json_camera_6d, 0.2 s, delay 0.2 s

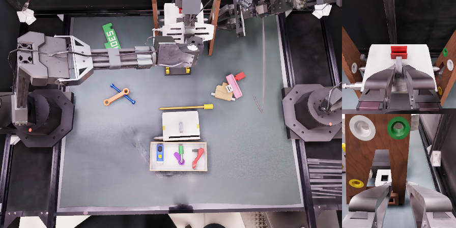R 154 -335 823, -93 11 36, -4 -98 20, 20. L 44 -305 720, -4 -71 70, 100 -3 3, 10. Camera 802, 0 -21 -98
{"right": {"position": [0.154, -0.335, 0.823], "rotation": [-0.377, -0.173, -0.910, -0.037, -0.979, 0.201], "gripper": 0.020}, "left": {"position": [0.044, -0.305, 0.720], "rotation": [0.003, -0.699, -0.715, 0.999, -0.025, 0.029], "gripper": 0.010}}

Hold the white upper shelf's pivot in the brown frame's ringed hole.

{"right": {"position": [0.154, -0.336, 0.823], "rotation": [-0.376, -0.172, -0.910, -0.037, -0.979, 0.200], "gripper": 0.000}, "left": {"position": [0.044, -0.306, 0.714], "rotation": [-0.008, -0.697, -0.717, 0.999, -0.028, 0.017], "gripper": 0.000}}
